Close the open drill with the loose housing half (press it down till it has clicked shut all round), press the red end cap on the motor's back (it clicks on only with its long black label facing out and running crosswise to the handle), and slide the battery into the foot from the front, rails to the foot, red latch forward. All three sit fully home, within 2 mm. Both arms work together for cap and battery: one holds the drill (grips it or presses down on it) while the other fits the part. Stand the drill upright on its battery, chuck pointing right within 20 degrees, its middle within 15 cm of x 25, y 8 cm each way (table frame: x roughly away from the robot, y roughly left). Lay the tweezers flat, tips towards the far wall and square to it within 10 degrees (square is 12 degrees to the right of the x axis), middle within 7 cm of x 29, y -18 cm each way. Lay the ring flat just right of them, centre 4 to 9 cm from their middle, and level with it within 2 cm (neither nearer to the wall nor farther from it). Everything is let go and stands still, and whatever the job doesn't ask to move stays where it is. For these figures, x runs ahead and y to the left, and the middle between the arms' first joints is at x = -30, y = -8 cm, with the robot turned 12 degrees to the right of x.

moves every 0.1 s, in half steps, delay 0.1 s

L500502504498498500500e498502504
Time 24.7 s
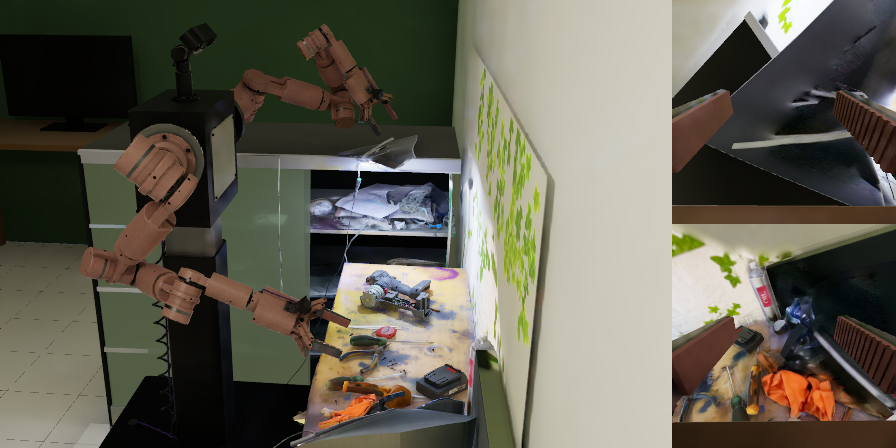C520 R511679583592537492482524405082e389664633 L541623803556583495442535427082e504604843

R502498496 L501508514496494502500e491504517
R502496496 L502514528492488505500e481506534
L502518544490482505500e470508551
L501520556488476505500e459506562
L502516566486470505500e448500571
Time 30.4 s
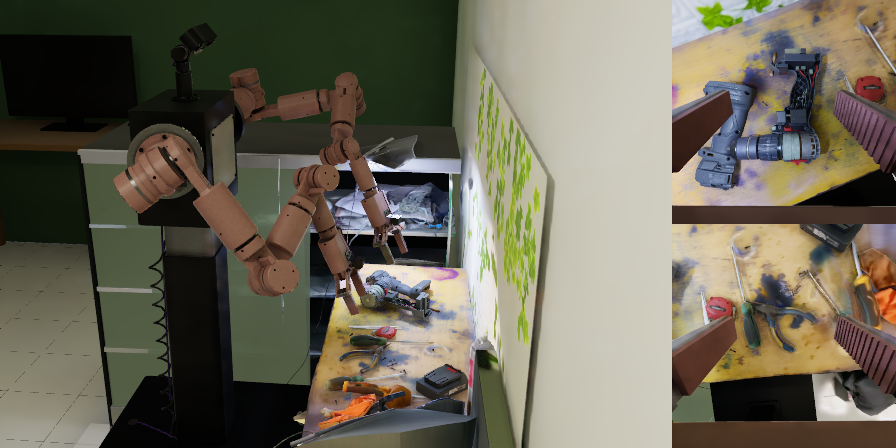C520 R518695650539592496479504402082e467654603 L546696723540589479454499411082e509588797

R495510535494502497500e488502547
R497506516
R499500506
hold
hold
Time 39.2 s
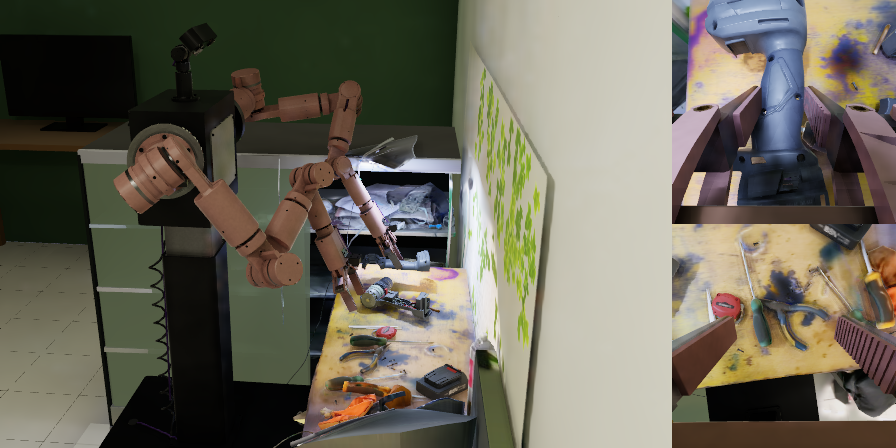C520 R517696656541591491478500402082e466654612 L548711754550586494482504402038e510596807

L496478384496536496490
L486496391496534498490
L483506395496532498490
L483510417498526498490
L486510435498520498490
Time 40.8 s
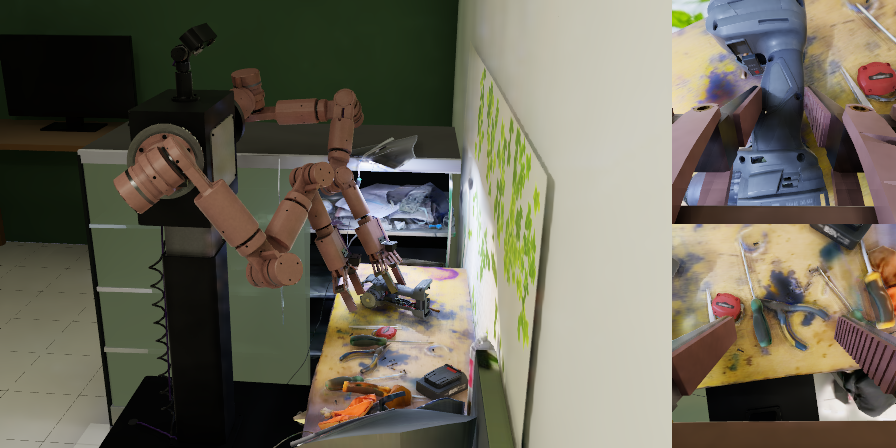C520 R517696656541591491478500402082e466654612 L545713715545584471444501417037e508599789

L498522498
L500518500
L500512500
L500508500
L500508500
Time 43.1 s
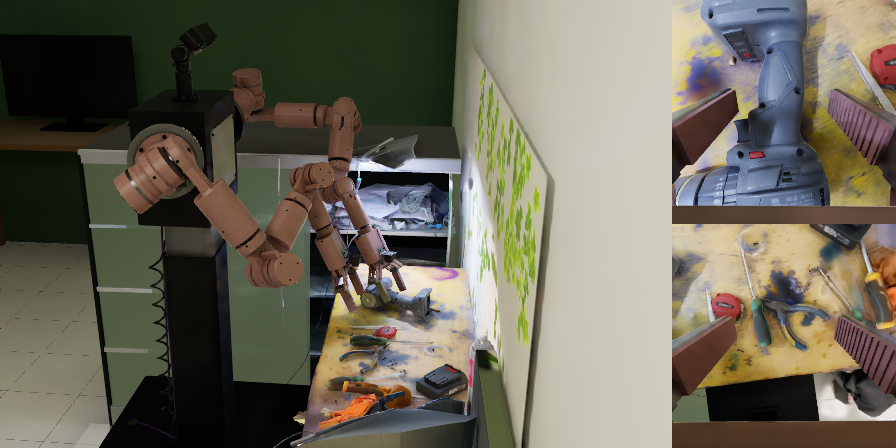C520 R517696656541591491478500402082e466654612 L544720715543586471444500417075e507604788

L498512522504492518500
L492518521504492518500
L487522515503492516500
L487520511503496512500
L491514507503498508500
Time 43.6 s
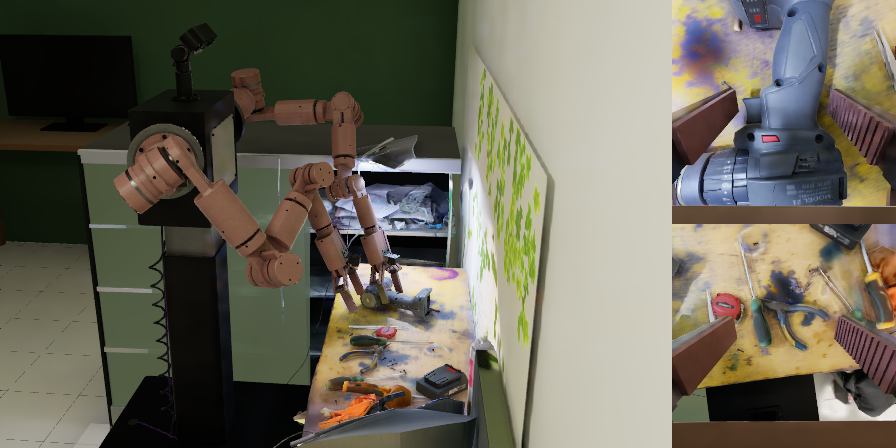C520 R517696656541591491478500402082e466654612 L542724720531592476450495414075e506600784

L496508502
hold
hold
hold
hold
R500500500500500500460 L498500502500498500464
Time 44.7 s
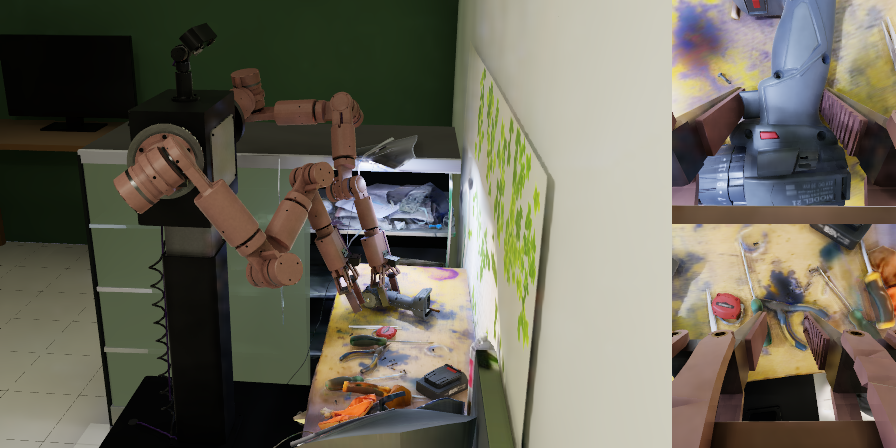C520 R517696656541591491478500402034e465655613 L541725721529593478451495413063e506599783

R497522534498492496500 L502462500
R498530550497490494500 L502448500
R496542571499486494500 L486442519500500500490
R495552585499482494500 L471440539504498504490
R494552587499482492500 L470452543504496504490
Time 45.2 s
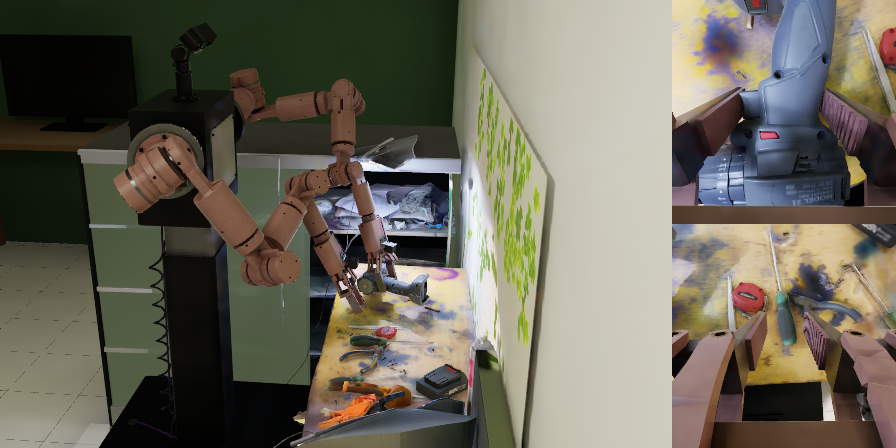C520 R517704670546589495488501401034e462656618 L538715725528594480451495413063e507590787

R494552589499482492500 L470460543504496504490
R492546573499484494500e468506541 L477476532
R495536557500488496500e471504535 L485484517
R495524537500494498500 L495492509
R496516522498496498500
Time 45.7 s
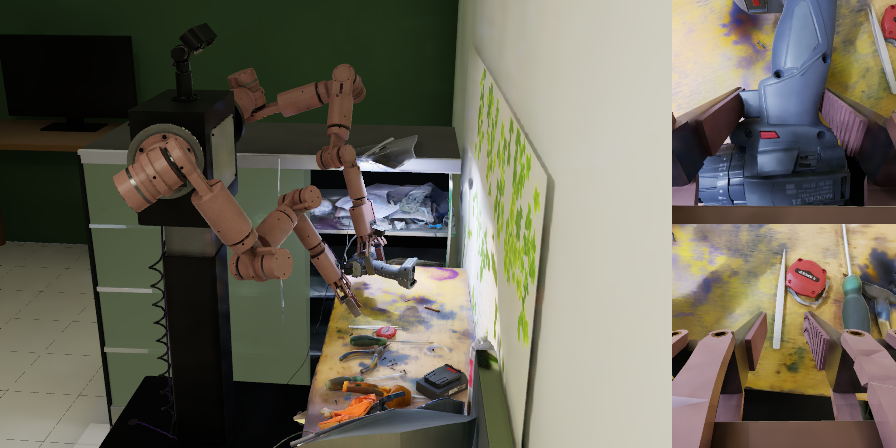C520 R516716689552586501501501400034e455657627 L531708733526595483453497412063e507582793

R499508512
R498502504
hold
hold
R506508495502500500488
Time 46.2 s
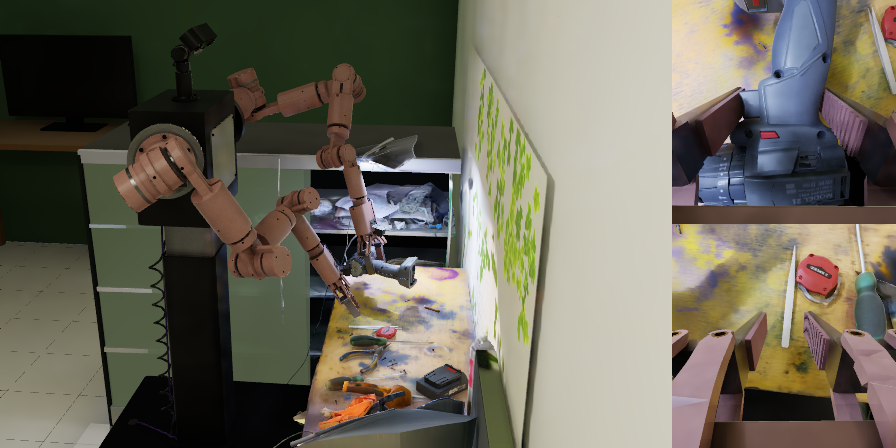C520 R516718691552585501503500400034e454657629 L531708734526595483453497412063e507582794

R513514493502500500488
R519526490500502500492
R524534494
R520528496
R514516499
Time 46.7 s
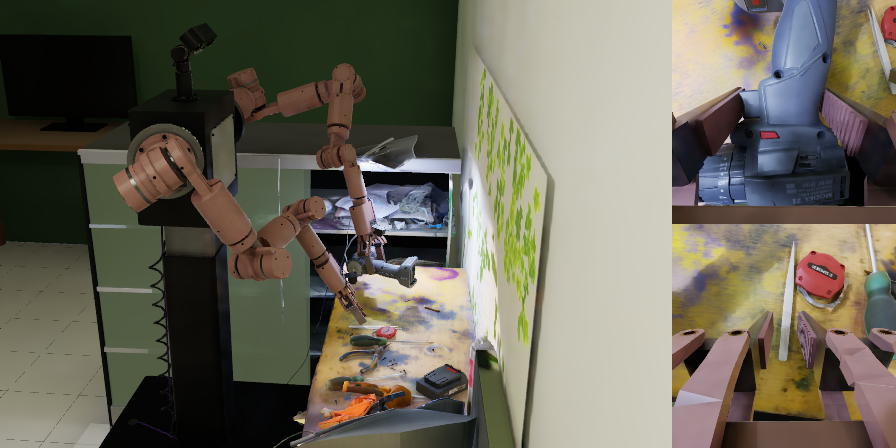C520 R520723690553585502502501400023e454657628 L531708733526595483453497412063e507582794

R508508501
R506508501500498498500
R504506502
R502504502
R502504500
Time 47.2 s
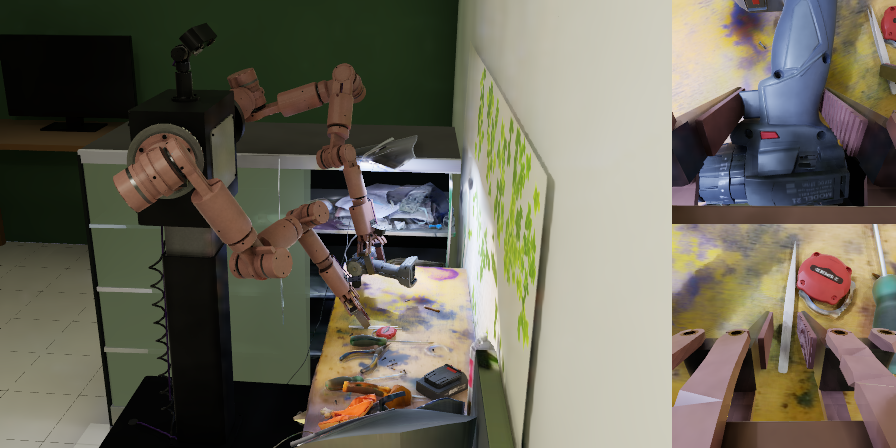C520 R522725691553585502503501400023e455657628 L531708733526595483453497412063e507582794

R502504500
hold
hold
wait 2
R500504500
R498506500
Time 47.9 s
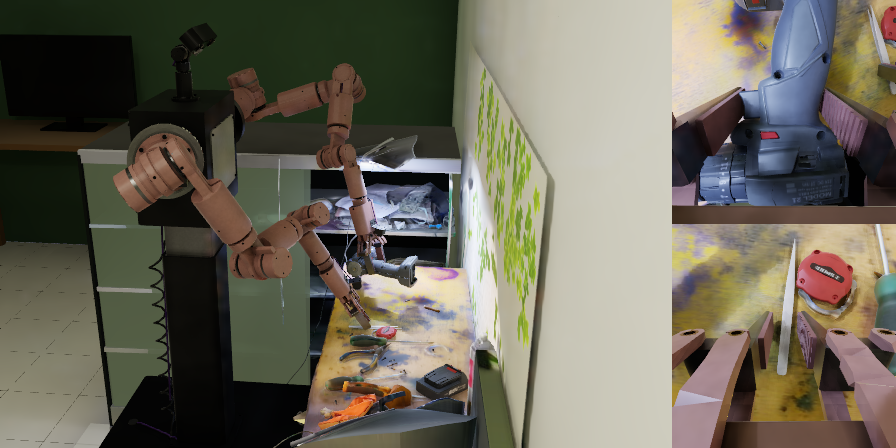C520 R523726690553585502503501400023e455657628 L531708733526595483453497412063e507582794

hold
hold
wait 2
R500500500502500502493
R500500500502500502493
R502500498500502500488
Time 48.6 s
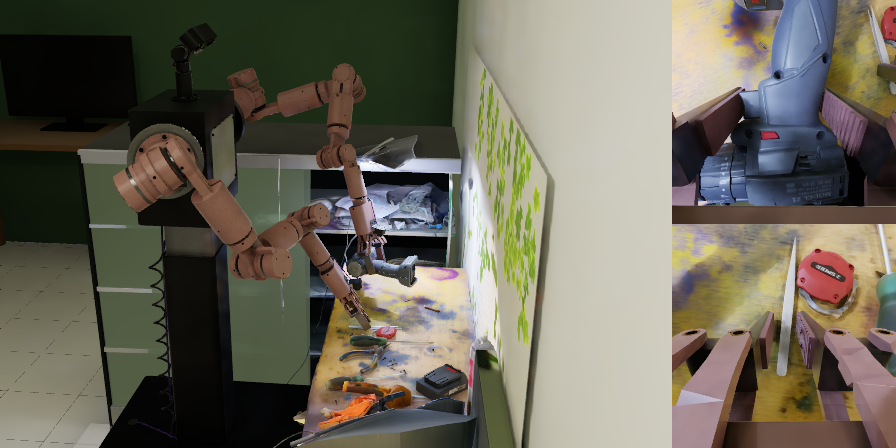C520 R523727690553585503503501400019e455657628 L531708733526595483453497412063e507582794

R500500500500500500490
R500500502500500500491
R500500500500500500494
R500500500500500500495
R500500500500500500495
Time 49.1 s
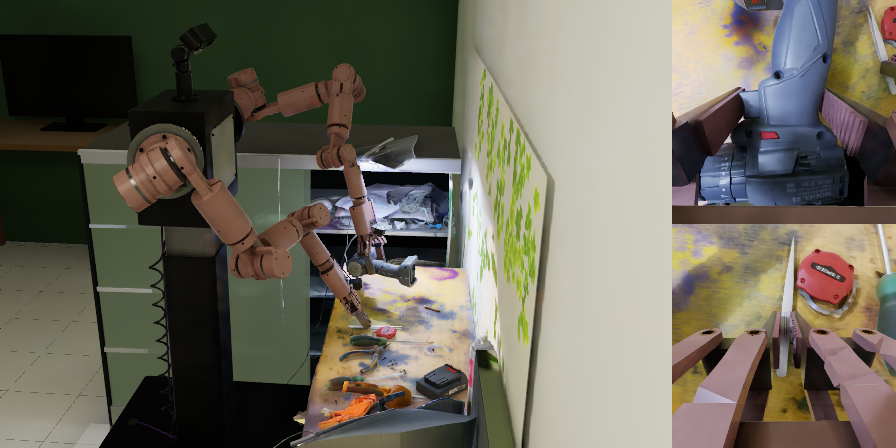C520 R523727691553585502503501400009e455657629 L531708733526595483453497412063e507582794

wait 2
R500492504
R499484508498500502492
R514472505500502502492
R534462501
R562476502510500499492
R585494507516502499492
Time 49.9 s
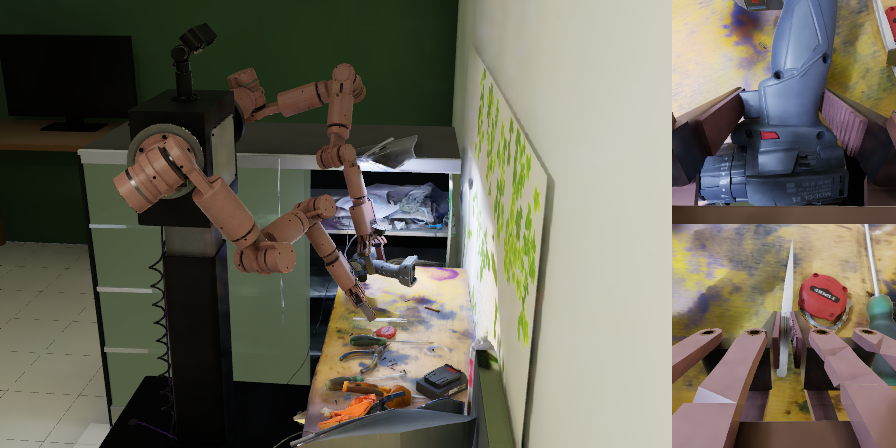C520 R528721692552585504502503400009e458654630 L531708733526595483453497412063e507582794

R597498501514504499492
R599496505516502499492
R583500505514502499492
R564504502510502499492e518474519
R534514503e504486518
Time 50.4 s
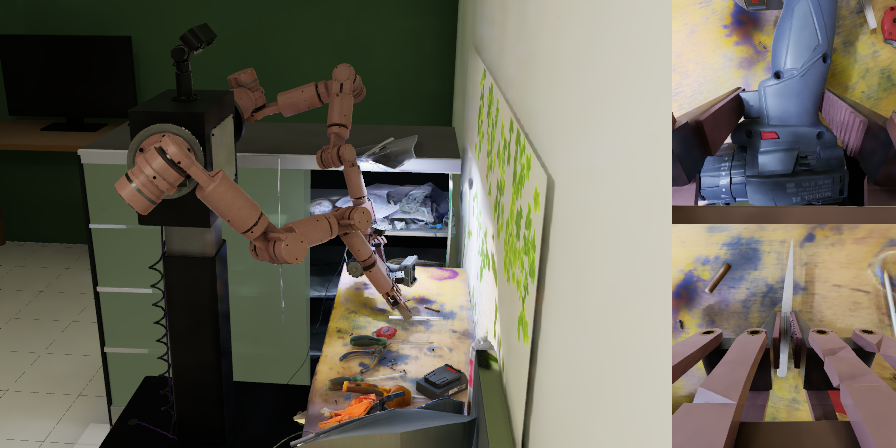C520 R551721693553583514501516401008e466647630 L531708733526595483453497412063e507582794

R508526503
R498520504
R498512502
R500510500
R500508500
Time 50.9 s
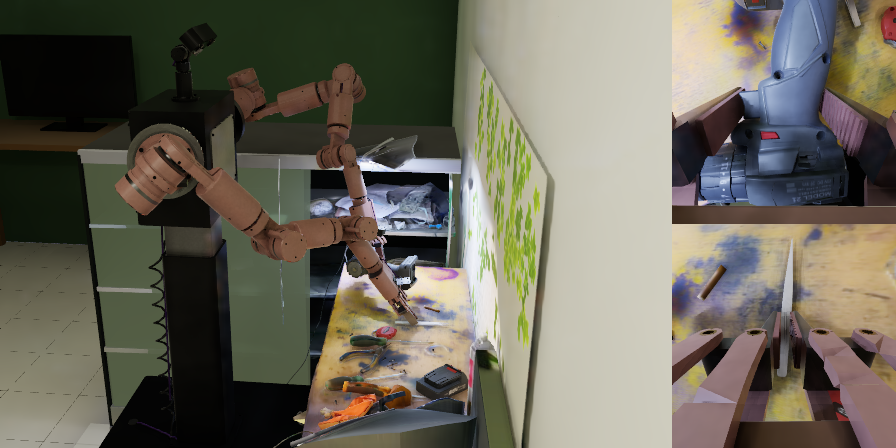C520 R554726694553583515501518402008e466645633 L531708733526595483453497412063e507582794

hold
hold
hold
hold
R500500500500502500540
R500498498500500500540
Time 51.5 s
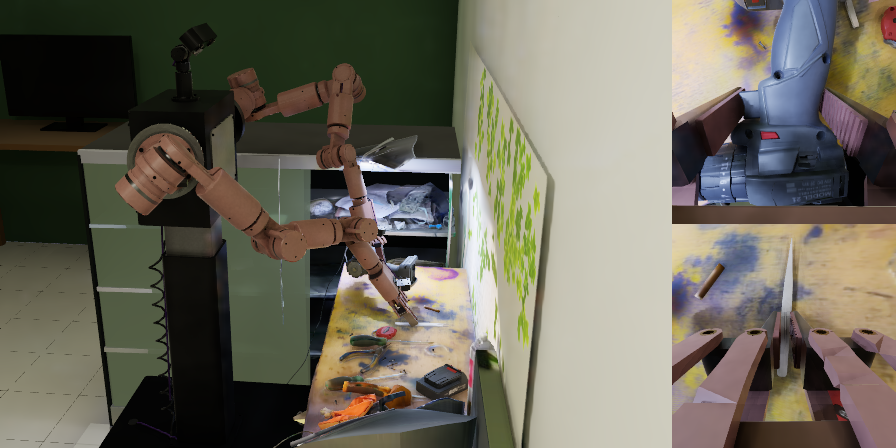C520 R554726694554583515500518402011e466645633 L531708733526595483453497412063e507582794

R500484498500500500540
R500474496500500500540
R479470486495490507528
R459470471489484513516
R442478459483476518500
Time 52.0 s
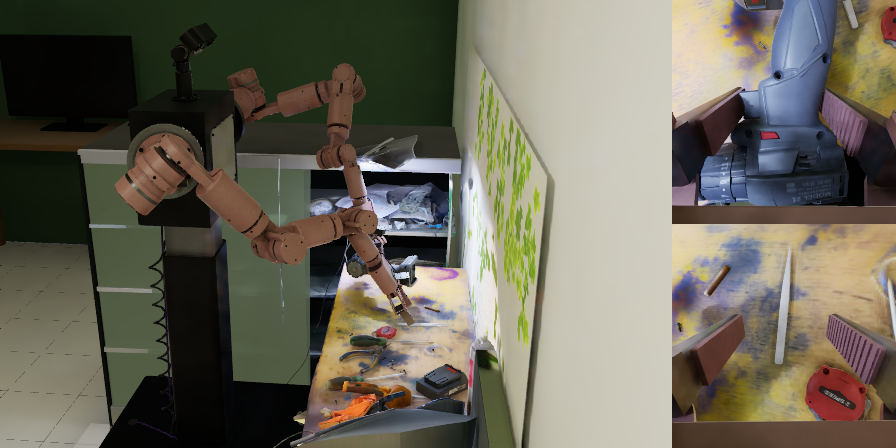C520 R550721692550586515504515401073e467647630 L531708733526595483453497412063e507582794

R427488450480468522500
R438490455481472518500
R453488464485478513500
R468492477491484511500
R480496484493490507500e498502498
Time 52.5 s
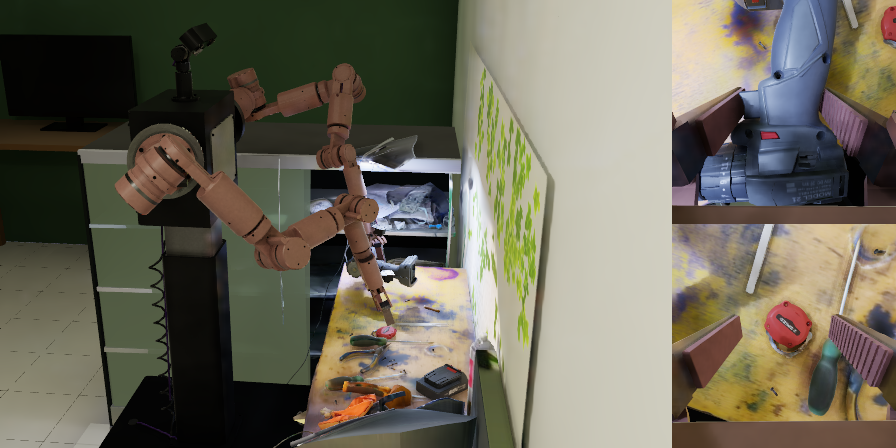C520 R534718681531594511527502404075e469648622 L531708733526595483453497412063e507582794

R489498493496496502500e494504505
R494500501
hold
hold
hold
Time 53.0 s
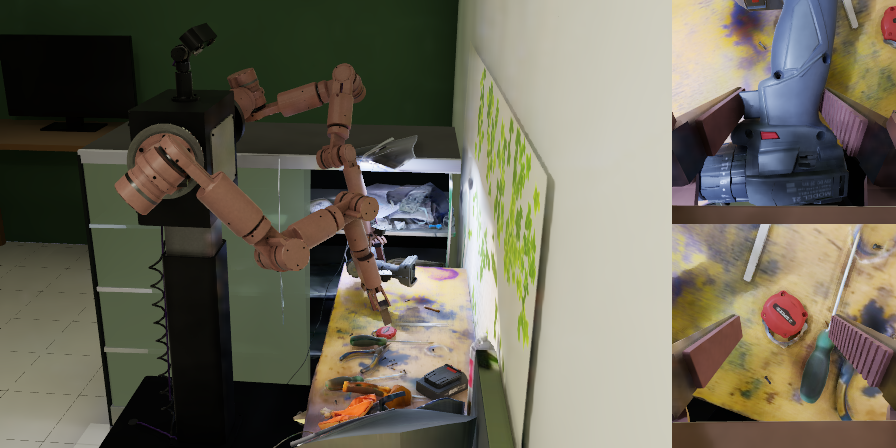C520 R533717680529595510530501405075e469648622 L531708733526595483453497412063e507582794

R502506502500500500493
R504514504500500500493
R506528503500500500494
R508538503
R508538503
R510534505
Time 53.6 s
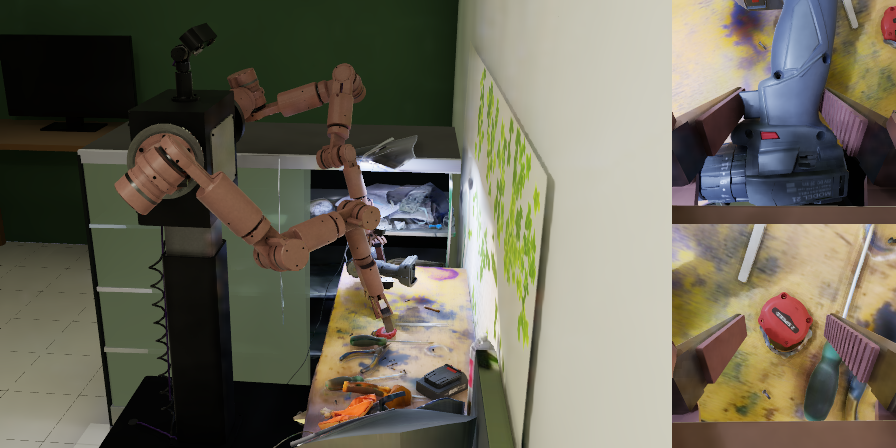C520 R534723681529595510530501405069e469648623 L531708733526595483453497412063e507582794

R508526503
R504516502
R502508500
hold
hold
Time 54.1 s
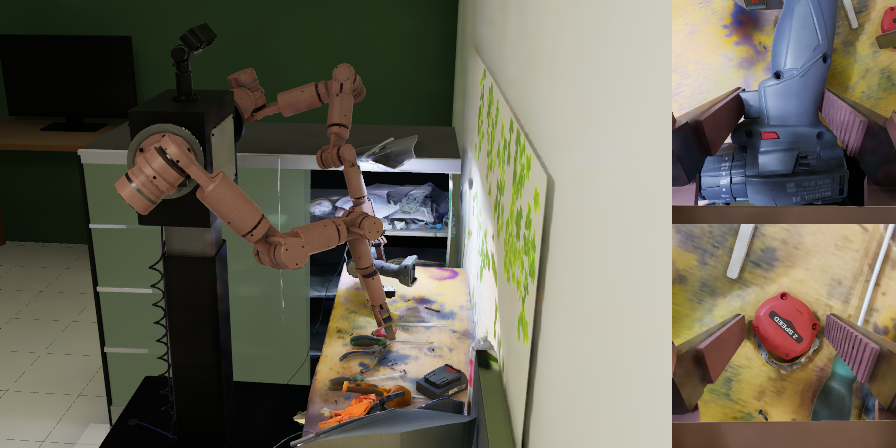C520 R536729681529595510530501405069e468648625 L531708733526595483453497412063e507582794

hold
R500500500500500500471
R500500500500500500471
R498500500500500500480
R500500500500500500483
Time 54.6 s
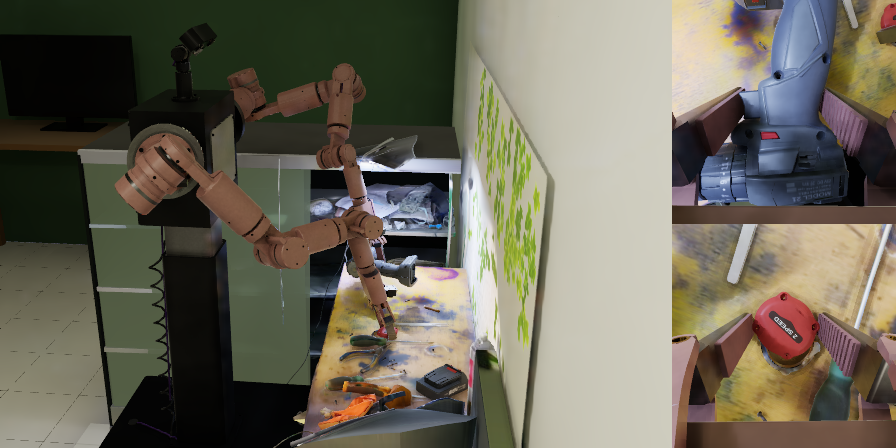C520 R536728681530595510530501405058e469648625 L531708733526595483453497412063e507581794

R500500500500500500483
R500500500500500500483
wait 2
R500490498 L497494492496500504490
R500480498 L496488482493498507490
R490466505508500497490 L497476464485496511490
R477456510516500495490 L493466448477498516490
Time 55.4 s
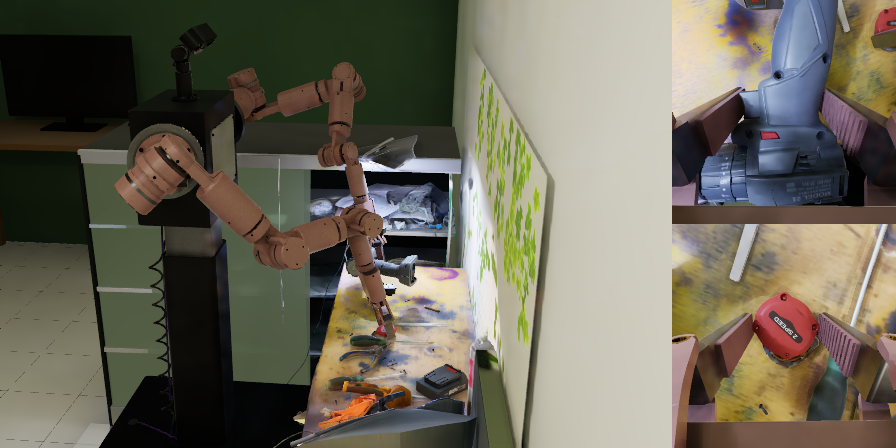C520 R535725682529595511530502405058e467649622 L531706731522595479454491412063e507581795

R459454518531498489490 L494456436470496519490
R450448529543498484490 L492456434468494523490
R444440525549498482490 L493460440472494521490
R436440526553498481490 L491464445474494520490
R432440526553498481490e387556422 L494474458481496514490
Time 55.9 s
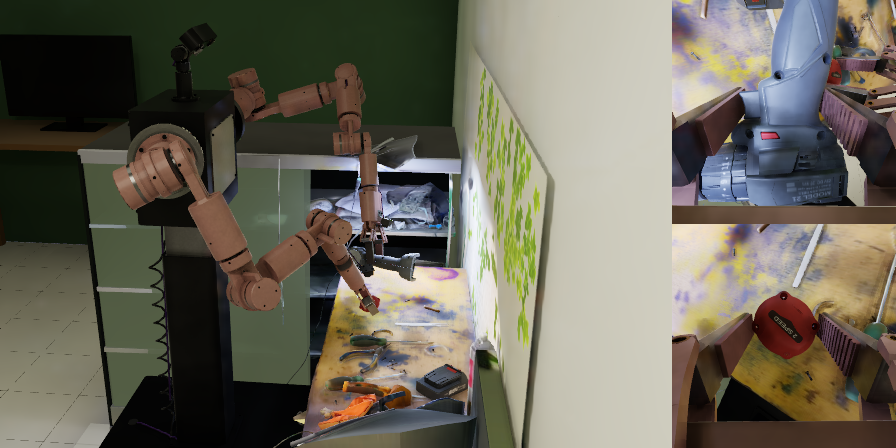C520 R523710689541580545534532412058e453664603 L529695714507589455461461417063e509583803

R430440528551496481490e379542430 L496484472487496509490
R432446528549496484490 L497492488494498505490
R434450526547496486490
R443462519537498489490
R457474514527498492490
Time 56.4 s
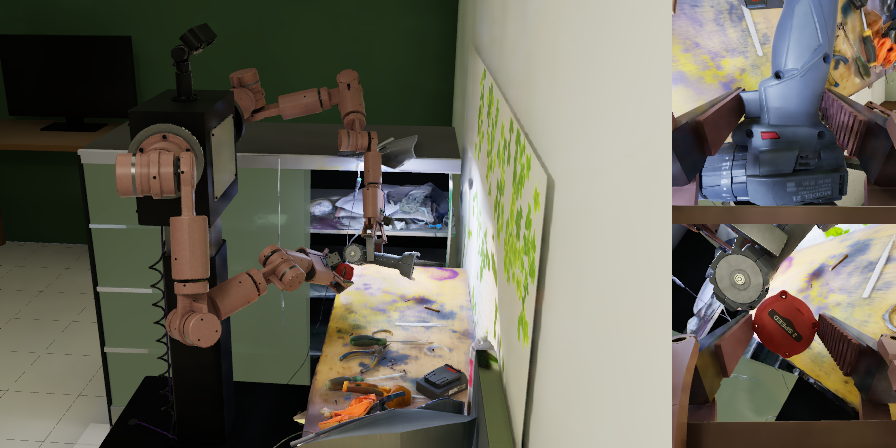C520 R507692698550542576545562436058e428672585 L528692709503586448465452419063e509588806

R471482511520498494490
R482492506512500497490
R490496503
hold
hold
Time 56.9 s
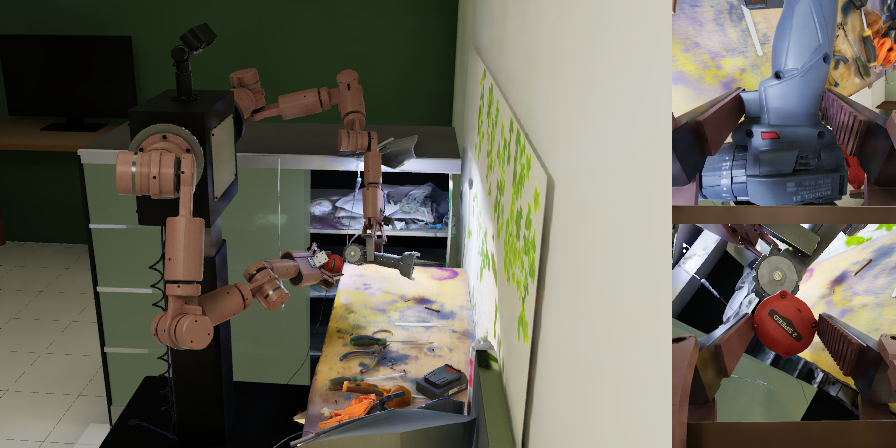C520 R502688700551529581548569445058e423670578 L528692709503586448465452419063e509588806

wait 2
R510492503
R521482508500500498490
R537472511
R549466514498500496490
R546472520
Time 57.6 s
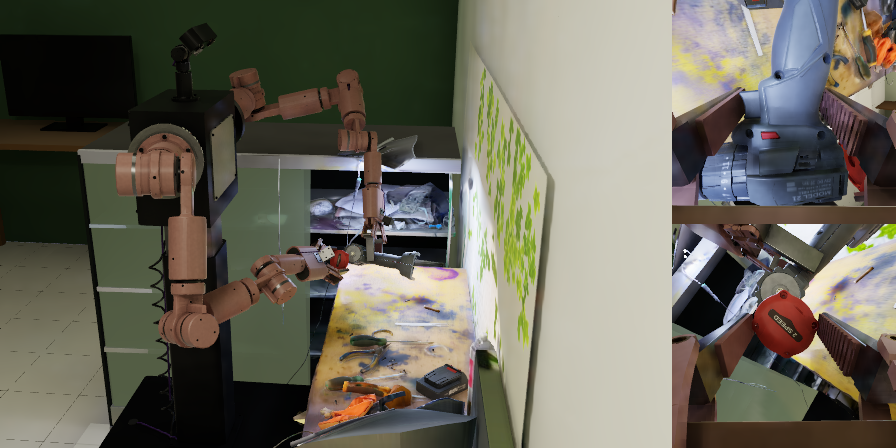C520 R507685702551530581549568445058e427671581 L528692709503586448465452419063e509588806

R536482525
R520496524
R510504523
R506506520
R503504514
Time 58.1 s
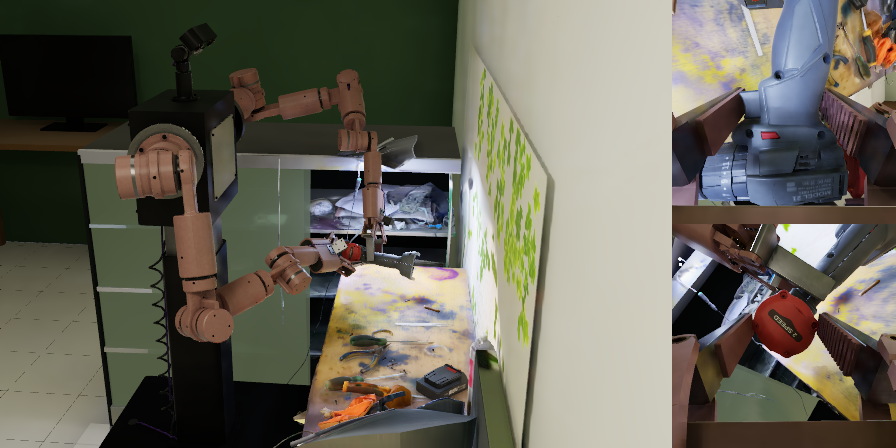C520 R513683707551530581549567444058e433671588 L528692709503586448465452419063e509588806

R503504510
R503504512
R503504512
R503504510
R501502506
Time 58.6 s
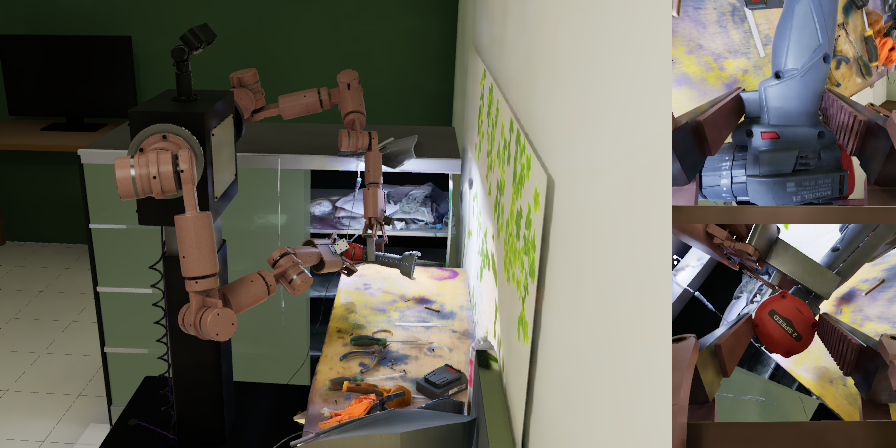C520 R515684710551530580549567444058e434671591 L529692710503586449464453419063e509588807

hold
hold
hold
R500500500500500498519
R500500500500500498519
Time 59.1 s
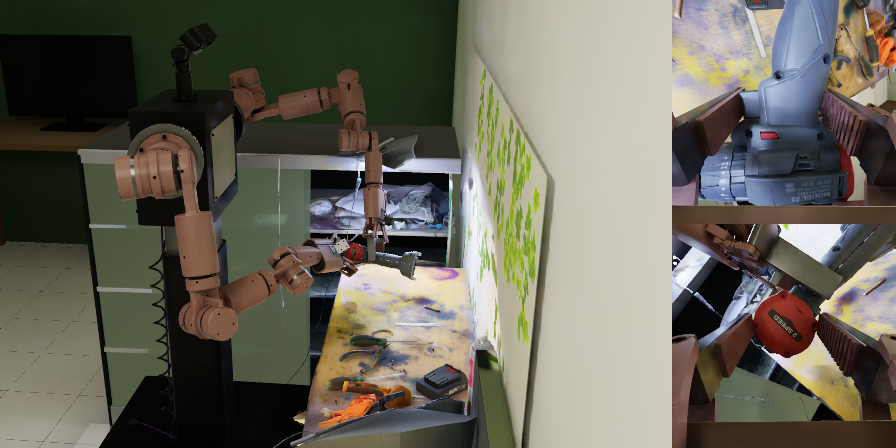C520 R515684710552529580549567444059e434671591 L529692710503586449465453419063e509588807

R498500500500500500515
hold
hold
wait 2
R497496488
R494492476
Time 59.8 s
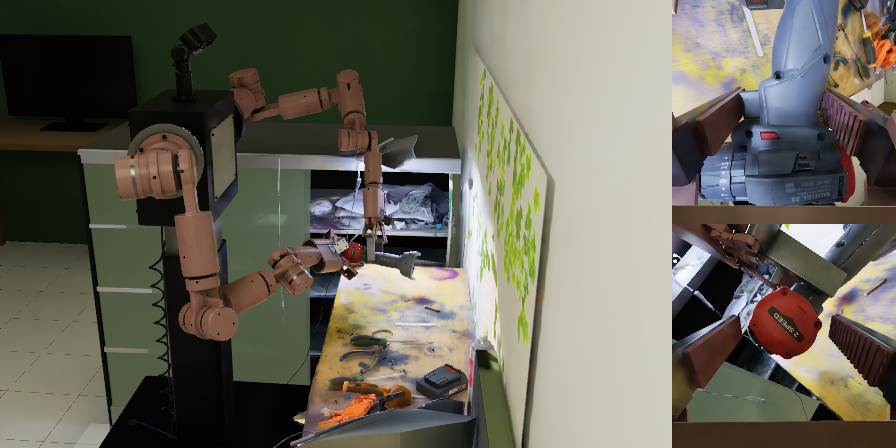C520 R514684710551529581550566444075e433671591 L528692709503585448466452419063e509587806

R490486455496502502500 L501504508504504498490
R485480439494504503500 L499504514508506497490
R501516446479514510500 L496506524512508495490
R518550452462526519500 L495510537517512490490
R523562464458530524500e478510633 L494514551525518488490
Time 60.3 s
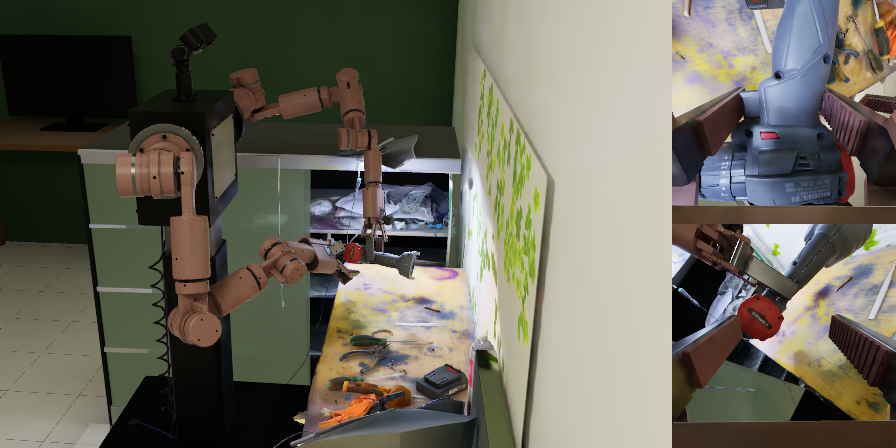C520 R513686698555543572541561432075e429672592 L528693714503589454460459418063e509586805

R530562471456532522500 L493514561531522485490
R528564475456532522500 L494516565533524483490
R528562477458530522500 L494516567535526483490
R528562475458530522500 L496514563536526481490
R526562476458530520500 L499512554534526479490
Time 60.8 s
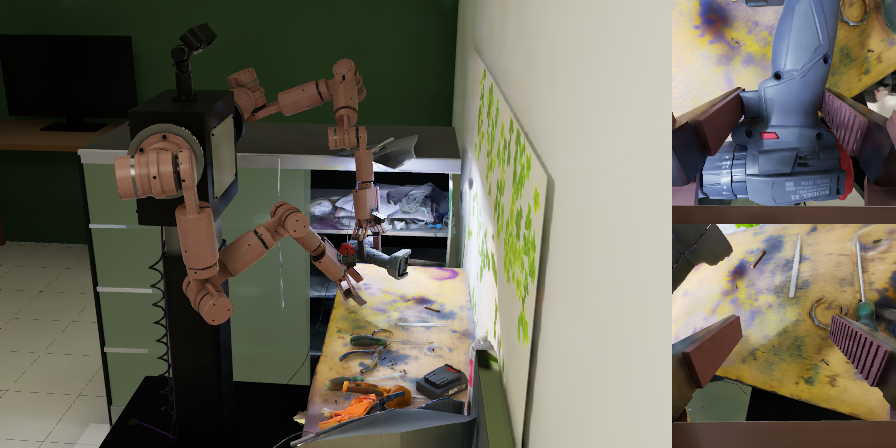C520 R521705688557578527505529405075e430668625 L526697731509598482438491422063e507579798

R520548482465524517500 L504508548532528479490
R513540487473518514500 L506506542532528479490
R513526491481512510500 L509504535532528477490
R510514497488506505500e541478506 L511504531530528477490
R506506497494504503500e535492489 L512500527532528475490
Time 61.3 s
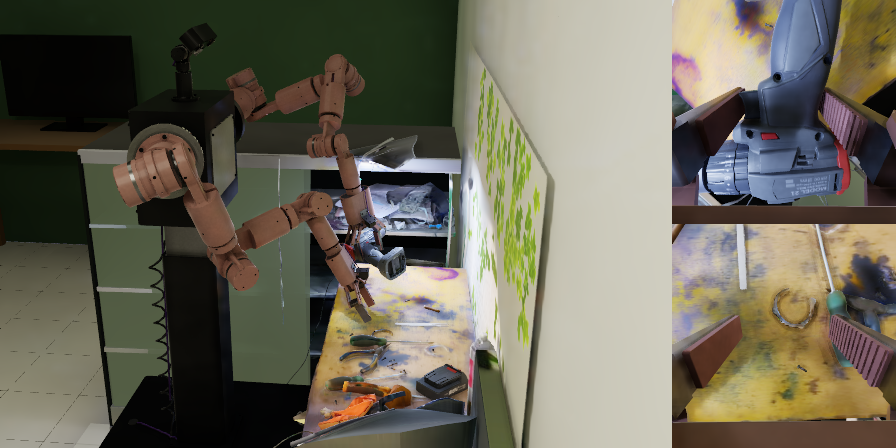C520 R525717683548588495485502401075e440657642 L527699743528596507422527443063e501574783

R506498497 L514500523530528475490
L516498521528530477490
L518498520530530475490
Re515504485 L518498519530528475490
Re518504480 L516498517530530475490
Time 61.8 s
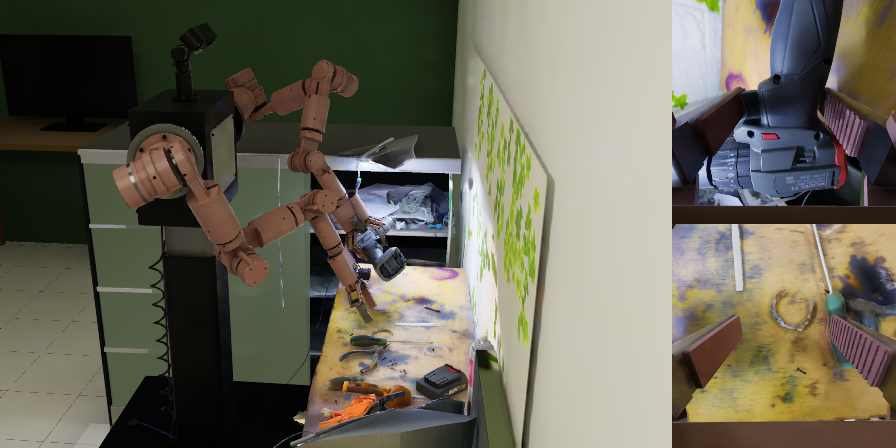C520 R526717683547588493484501401075e445656641 L531699748553582520421556477063e493576767

L516498517528528477490
L514498517526526480490
L511498515522522482490
L509500511519518486490
Re517502482 L507498507513512489490
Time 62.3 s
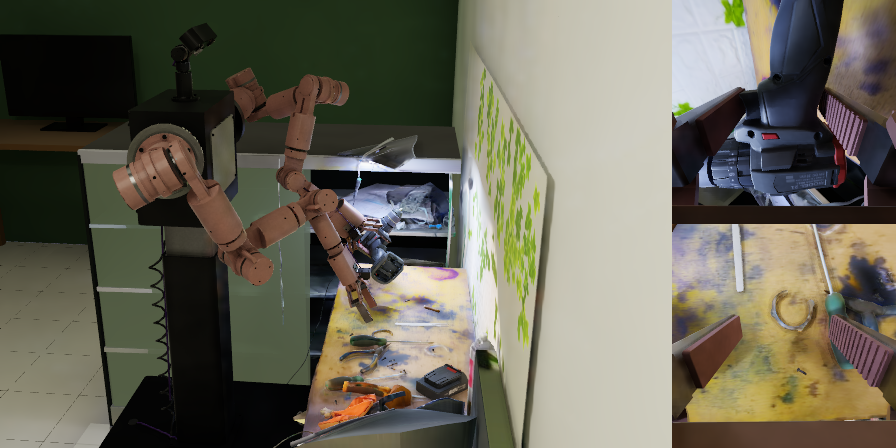C520 R526717683547588493484500401075e447656640 L535698752572565523432572510063e486583755

Re519502482 L505500506507506493490
L502500504504504498490
hold
hold
hold
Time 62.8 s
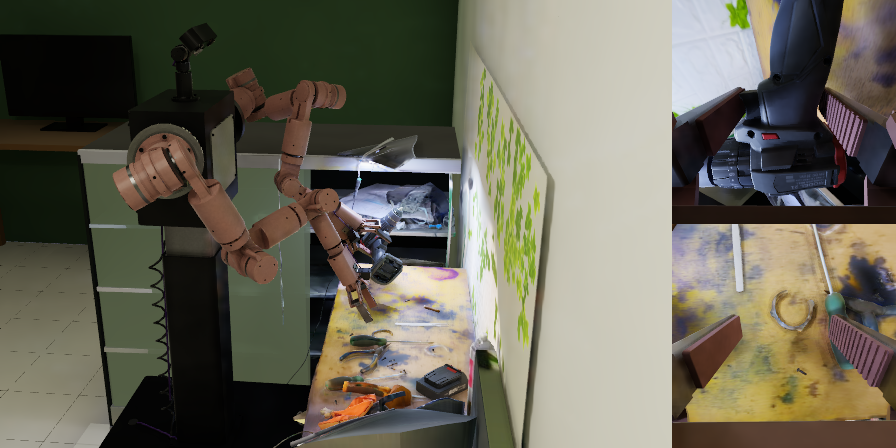C520 R526717683548588493484500401075e449656638 L536698753576561522435574517063e483586752

hold
hold
hold
hold
R502504500500504500489
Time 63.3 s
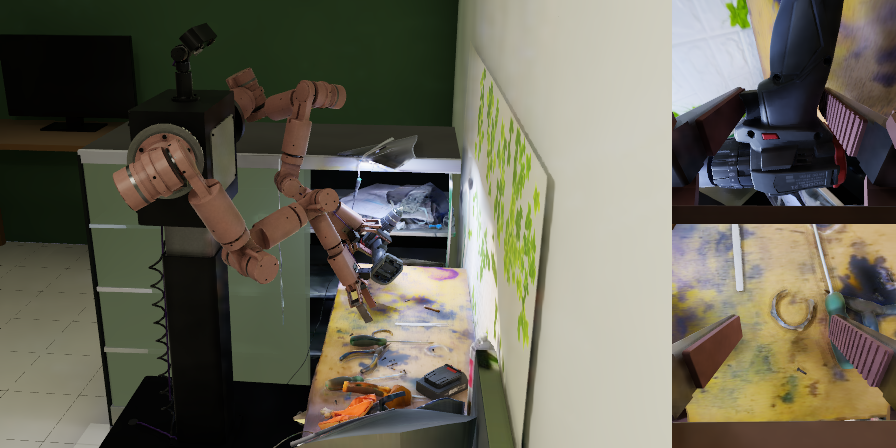C520 R526717683547588493484500401075e449655638 L536698753576561522435574517063e483586752

R502506498500508500489
R506510497500514500491
R510518495500520500500
R512522495500524500500
R514524495500526500500e526464522
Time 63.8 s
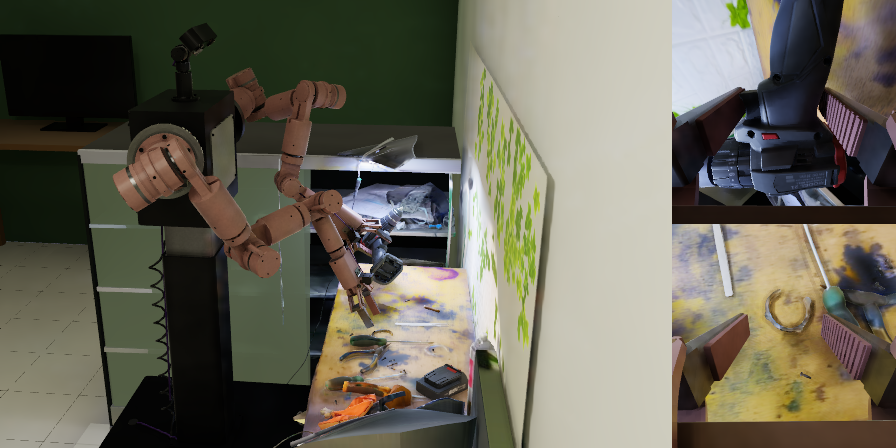C520 R528721681546588486471500404064e450652641 L536698753576561522435574517063e483586752

R516526495500518500500e529470511
R519528492500510498500
R515526491
R509518491
R506512495
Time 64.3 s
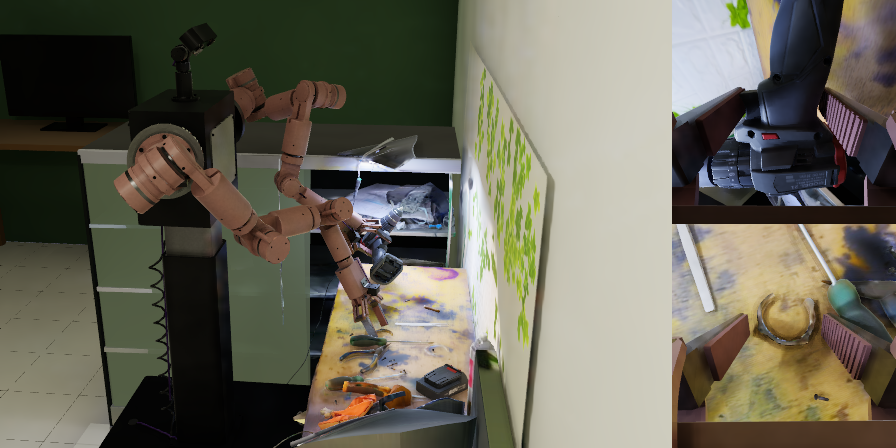C520 R531728680544588481459501409064e455646645 L536698753576561522435574517063e483586752

R504508498
R502502498e511496493
Re509496493
R504500498
hold
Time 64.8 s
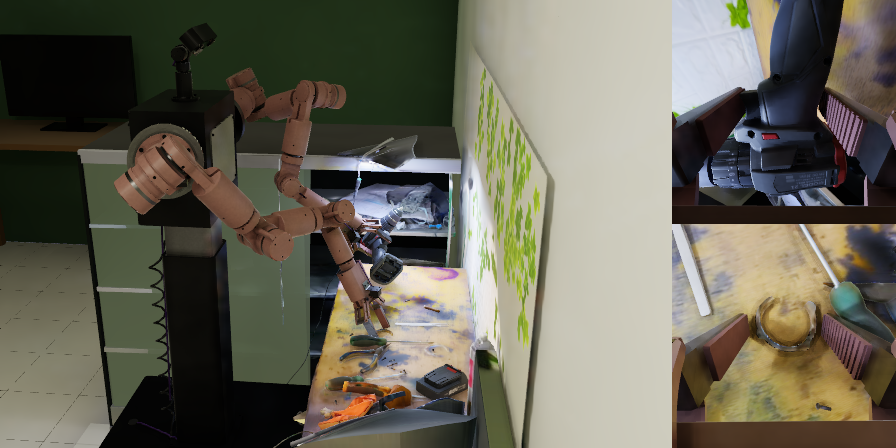C520 R532729679545587481459501409065e457645644 L536698753576561522435574517063e483586752

hold
hold
R500500500500500500473
R500500500500500500473
R500500498500500500478
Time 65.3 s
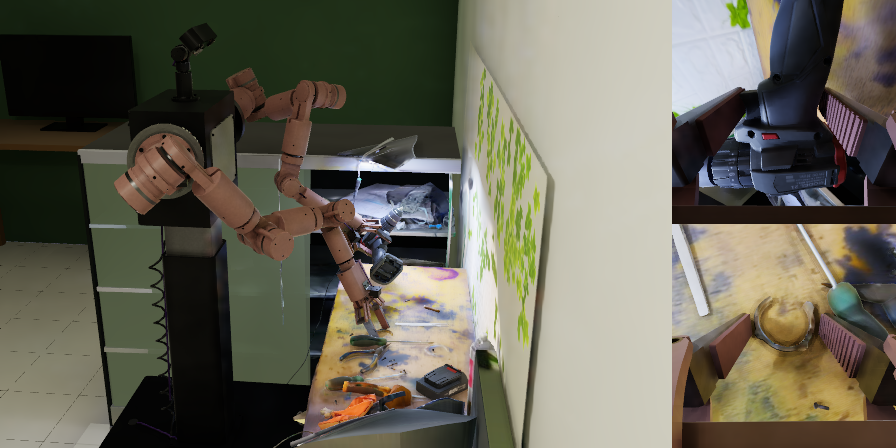C520 R532728679545587481459500409057e457645644 L536698753576561522435574517063e483586752

R501502494500500500485e504502496
R496488498500500500485
R500500500500500500485
R500500500
R502496498
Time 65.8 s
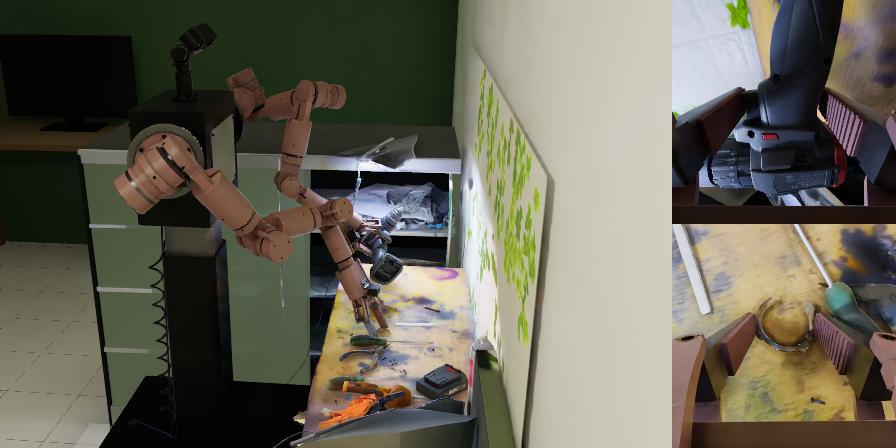C520 R531727679544588481460500408054e456646643 L536698753576561522435574517063e483586752

hold
hold
hold
R502490502
R504480502
R512464503500494498490
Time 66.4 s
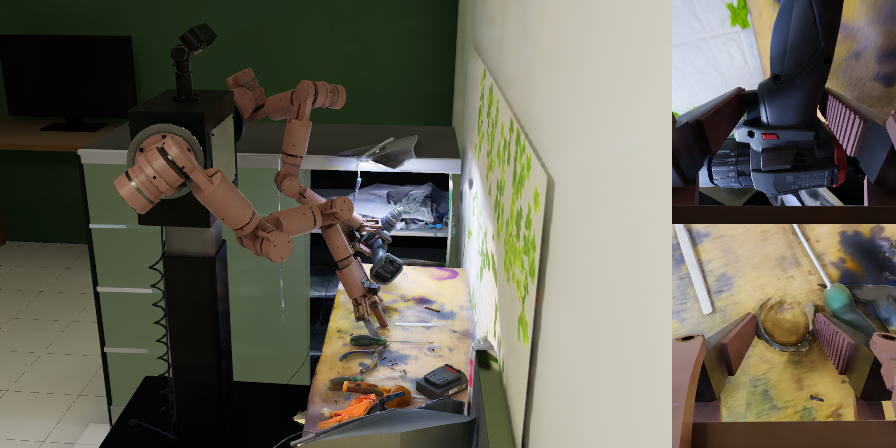C520 R531726679544588481460500408054e457646643 L536698753576561522435574517063e483586752

R518454504500490498490
R532474503500474500490
R547490504502458500490
R554498499502452498490
R558500497500448498490
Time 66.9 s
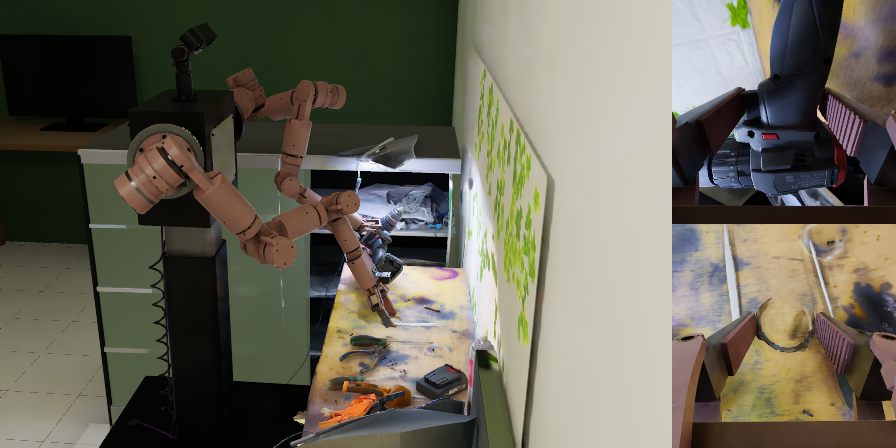C520 R540719681548588493485501401054e460649636 L536698753576561522435574517063e483586752

R560500493500450498490
R558500497500448498490
R558498495500452498490
R552500495500458500490
R538516495500468500490
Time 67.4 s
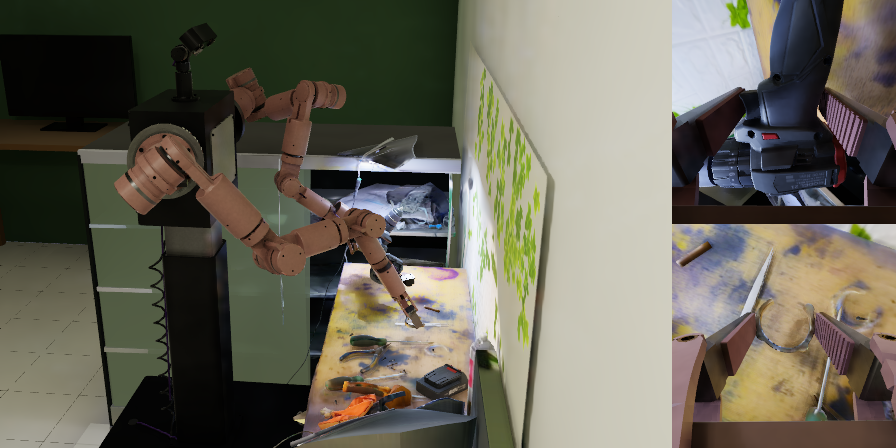C520 R554719682546587518534501406054e468649622 L536698753576561522435574517063e483586752

R524530496500480500490
R508534499500492500490
R500528502
R498524502
R498520500
